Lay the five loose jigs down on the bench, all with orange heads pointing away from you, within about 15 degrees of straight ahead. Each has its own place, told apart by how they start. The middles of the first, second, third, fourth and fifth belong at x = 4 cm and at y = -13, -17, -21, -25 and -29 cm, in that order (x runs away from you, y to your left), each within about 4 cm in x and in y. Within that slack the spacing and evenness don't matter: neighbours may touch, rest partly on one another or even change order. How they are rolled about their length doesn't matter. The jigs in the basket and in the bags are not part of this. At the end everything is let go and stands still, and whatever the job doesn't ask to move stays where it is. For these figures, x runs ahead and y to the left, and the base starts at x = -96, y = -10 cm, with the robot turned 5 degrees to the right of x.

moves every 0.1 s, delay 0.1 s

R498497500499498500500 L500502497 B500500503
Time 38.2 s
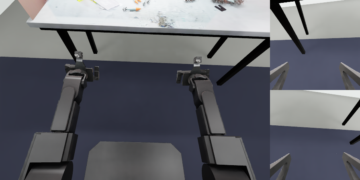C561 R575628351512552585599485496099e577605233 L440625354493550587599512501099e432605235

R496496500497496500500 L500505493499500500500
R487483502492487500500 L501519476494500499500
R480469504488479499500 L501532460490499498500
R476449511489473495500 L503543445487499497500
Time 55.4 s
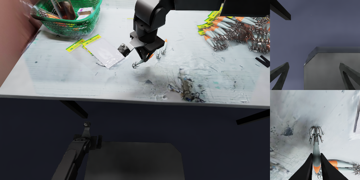C561 R510588333502600501429500571015e571512311 L441690272501594535600499498099e431601192

R493498503498481502490
R494499503499481502490
R493497502499480503490
R489497499497478505490
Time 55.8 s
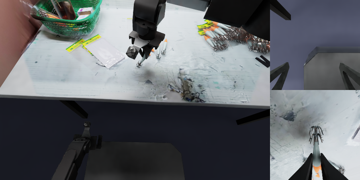C561 R510590335502600501413502550015e569517311 L441690272501594535600499498099e431601192

R493489497500471501490e484443500
R494487497503467499490e478431497
R507490504506467494490
R507504499501479497490
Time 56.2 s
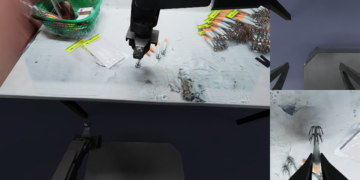C561 R505589336497600499400497508015e563504311 L441690272501594535600499498099e431601192

R508512497501489497490
R503516497500494499490
R501520496
R501521495
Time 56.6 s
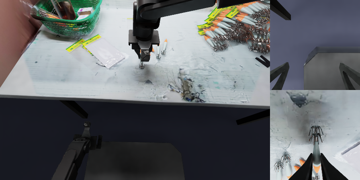C561 R507594336499600500400499498015e561501311 L441690272501594535600499498099e431601192

R501516497
R502506502
R502501503e503505501
R502500502e503504500
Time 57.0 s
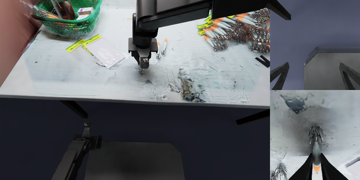C561 R507599336500600500400500497015e560505312 L441690272501594535600499498099e431601192

hold
R501498501
R501498501
R501498501
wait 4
R501499501500500500514
R501499500500500500510
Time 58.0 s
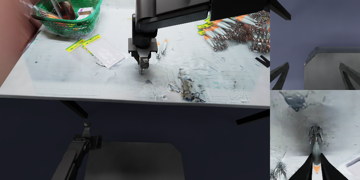C561 R507599335500600499400500497016e561506312 L441690272501594535600499498099e431601192

R501492501501501500508
R501486501
R500477501500499500500
R499468503501497500500
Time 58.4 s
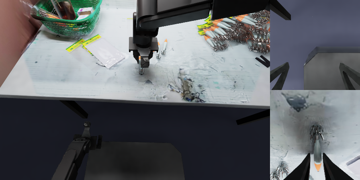C561 R507597335500600499400500498024e561504311 L441690272501594535600499498099e431601192

R504472514502488500500
R510483521501480500500
R522495529502477497500e506491497
R524499537502475497500e512503500
